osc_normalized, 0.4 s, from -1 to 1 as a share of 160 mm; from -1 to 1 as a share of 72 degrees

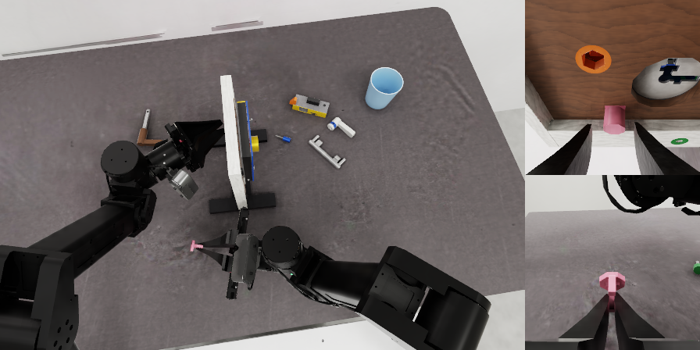R 266 104 76, 28 94 -19, 96 -28 3, 4. L 477 44 161, 45 -89 0, 0 0 -100, 34. Camera 149 -6 747, 35 -4 -94, -14 -99 -1

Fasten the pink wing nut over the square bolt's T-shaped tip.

[0.000, 0.000, 0.000, 0.000, 0.000, 0.000, 1.00, 0.031, -0.030, -0.008, 0.010, -0.044, 0.022, 0.23]
